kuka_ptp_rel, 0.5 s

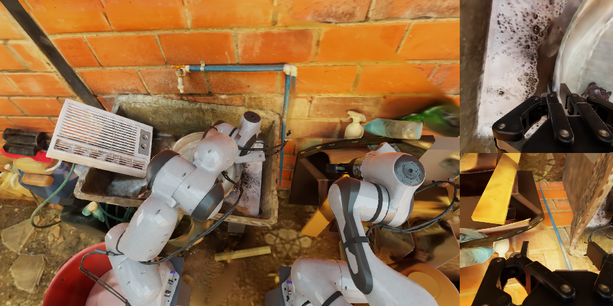R joints -4 -63 -7 -160 -3 126 -8, 349 -363 406, 48 0 -87, 1 100 1, 89. L joints -52 32 23 -107 -10 134 -39, 543 -4 88, 0 9 -100, -22 97 9, 15. Camera -109 21 1187, 53 2 -85, 7 -100 2

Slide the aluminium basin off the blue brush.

L: PTP_REL {A1 1.16, A2 -3.90, A3 1.86, A4 -6.85, A5 1.24, A6 2.85, A7 3.04}
L: GRIP(0.0)
